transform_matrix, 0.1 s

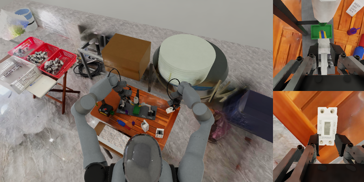R 610 -272 27, -9 16 -98, 92 40 -2, 31. L 607 107 153, -10 -42 -90, -98 21 1, 24. Camera -110 4 1338, 57 3 -82, 3 -100 -2
right matrix: -0.394 0.915 -0.086 0.610 0.902 0.403 0.158 -0.272 0.179 -0.015 -0.984 0.027; gripper: 0.031
left matrix: -0.186 -0.978 -0.095 0.607 -0.881 0.209 -0.424 0.107 0.435 0.005 -0.901 0.153; gripper: 0.024

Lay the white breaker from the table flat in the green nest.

right matrix: -0.398 0.915 -0.062 0.606 0.899 0.402 0.175 -0.265 0.185 0.014 -0.983 0.036; gripper: 0.000
left matrix: -0.187 -0.978 -0.096 0.607 -0.881 0.210 -0.424 0.108 0.434 0.005 -0.901 0.153; gripper: 0.042
